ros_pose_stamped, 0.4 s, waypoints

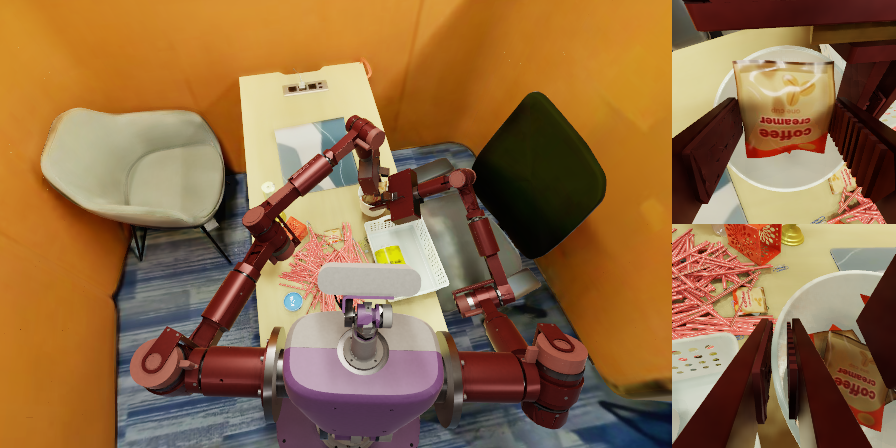R 561 -67 138, 5 76 -64, 99 3 12, 7. L 613 -76 183, -2 -30 -96, -100 7 0, 49. Camera -91 45 1225, 47 1 -88, 2 -100 0
right_pose: {position: {x: 0.5612, y: -0.0673, z: 0.1382}, orientation: {x: -0.613, y: -0.668, z: -0.330, w: 0.263}}
right_gripper: {position: 0.0066}
left_pose: {position: {x: 0.6134, y: -0.0762, z: 0.1826}, orientation: {x: 0.674, y: -0.723, z: 0.104, w: 0.108}}
left_gripper: {position: 0.0491}

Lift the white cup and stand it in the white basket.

right_pose: {position: {x: 0.5612, y: -0.0672, z: 0.1384}, orientation: {x: -0.613, y: -0.668, z: -0.329, w: 0.264}}
right_gripper: {position: 0.0000}
left_pose: {position: {x: 0.6146, y: -0.0757, z: 0.1509}, orientation: {x: 0.672, y: -0.725, z: 0.107, w: 0.106}}
left_gripper: {position: 0.0359}
